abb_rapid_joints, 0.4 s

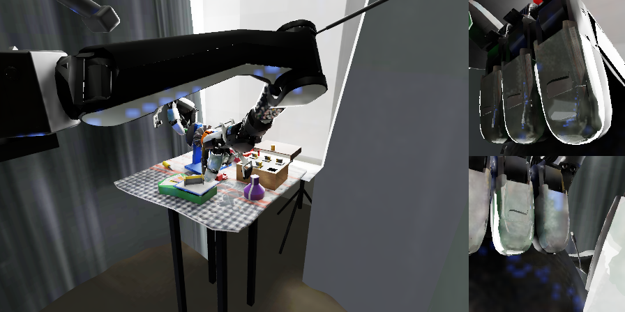R joints -30 -59 57 -62 22 2, 345 -63 64, -67 53 -51, -62 -78 0, 29, tips 52 101 66, 58 49 73, 21 78 1, 33 77 -15, 45 76 -30. L joints 11 -57 77 -32 22 63, 477 152 131, -27 -79 -55, 96 -18 -21, 13, tips 28 -99 67, 31 -62 74, 12 -85 1, 27 -83 -11, 43 -81 -24. Camera -200 -564 416, 75 55 -37, 59 -81 0
T_ROB_R: MoveAbsJ [-30.1,-58.8,57.4,-62.2,21.9,1.6], vmax, fine, tool0;
T_ROB_R: g_MoveTo 28.7;
T_ROB_R: Set_thumb [52.3,100.5,65.7];
T_ROB_R: Set_index [58.1,49.4,72.6];
T_ROB_R: Set_middle [21.4,78.4,1.3];
T_ROB_R: Set_ring [33.1,76.6,-14.6];
T_ROB_R: Set_little [45.5,76.0,-30.3];
T_ROB_L: MoveAbsJ [10.5,-57.5,77.4,-32.0,21.6,62.9], vmax, fine, tool0;
T_ROB_L: g_MoveTo 12.8;
T_ROB_L: Set_thumb [28.3,-99.0,67.3];
T_ROB_L: Set_index [30.7,-62.0,73.6];
T_ROB_L: Set_middle [11.7,-84.8,1.1];
T_ROB_L: Set_ring [27.5,-83.1,-11.3];
T_ROB_L: Set_little [43.3,-81.3,-23.8];

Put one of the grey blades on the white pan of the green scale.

T_ROB_R: MoveAbsJ [-29.9,-58.8,57.4,-62.6,21.4,1.4], vmax, fine, tool0;
T_ROB_R: g_MoveTo 35.3;
T_ROB_R: Set_index [58.1,49.2,72.6];
T_ROB_L: g_MoveTo 0.0;
T_ROB_L: Set_thumb [28.2,-99.7,67.6];
T_ROB_L: Set_index [30.7,-62.4,73.5];
